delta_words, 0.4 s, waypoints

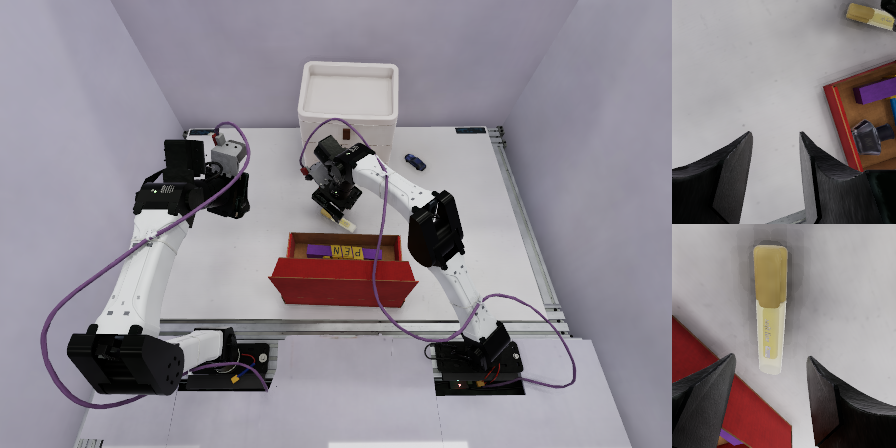R 3 799 508, -24 96 14, 59 3 81, 56. L -237 630 428, 27 73 63, 93 -3 -36, 37. Camera 853, -1 86 51, 100 2 0

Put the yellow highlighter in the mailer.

R left 6 up 1 near 1 tipaway 1 open 1 L right 7 up 19 away 9 tipaway 6 cw 4 open 1
